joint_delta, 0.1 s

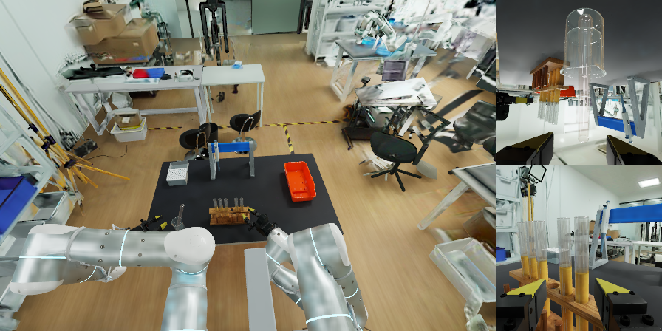R joints -24 116 -51 131 -29 98 -64, 586 -9 124, 76 65 -3, 65 -76 -2, 47. L joints 109 93 68 108 -36 19 -108, 553 445 160, 57 -81 -14, 82 57 0, 44. Camera -112 23 1243, 69 -5 -72, -8 -100 -1

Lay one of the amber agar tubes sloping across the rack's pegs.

R532525529484490487476499 L500500500500500500500501
